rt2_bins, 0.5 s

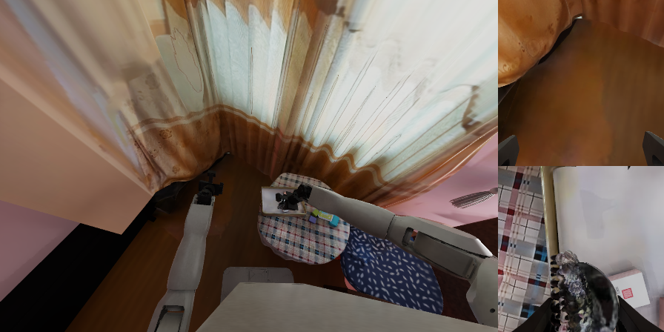R 495 -153 116, 1 35 -94, 100 -5 -1, 43. L 588 289 218, 76 7 -65, -5 -99 -17, 89. Base. Camera 162 60 966, 60 1 -80, 1 -100 0

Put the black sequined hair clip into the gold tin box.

0 154 158 115 126 128 129 255 128 128 128 128 128 128 1 128 128 128
